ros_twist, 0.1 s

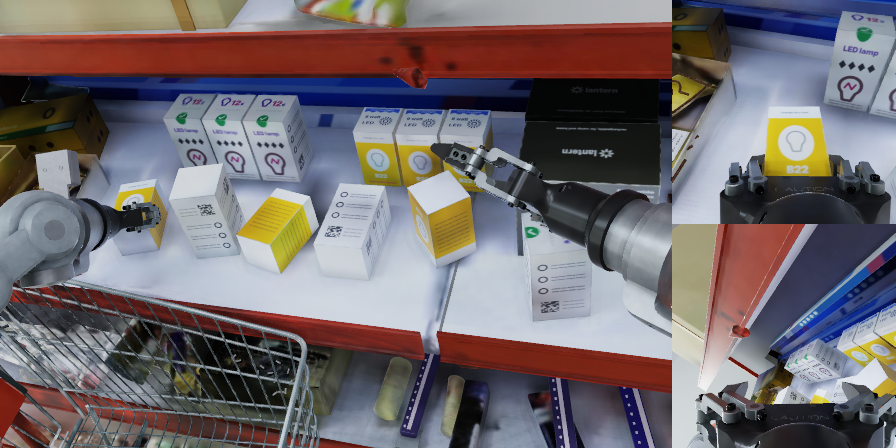R 560 -104 229, 62 77 -12, 39 -44 -81, 101. L 689 404 29, 74 17 -65, 22 -98 1, 59. Camera -3 -188 705, 68 28 -68, 20 -96 -20

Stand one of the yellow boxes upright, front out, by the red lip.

right_twist: {linear: {x: 0.000, y: 0.000, z: 0.000}, angular: {x: 0.00, y: 0.00, z: 0.00}}
right_gripper: {position: 0.101}
left_twist: {linear: {x: 0.002, y: 0.003, z: 0.001}, angular: {x: 0.00, y: 0.00, z: 0.00}}
left_gripper: {position: 0.049}
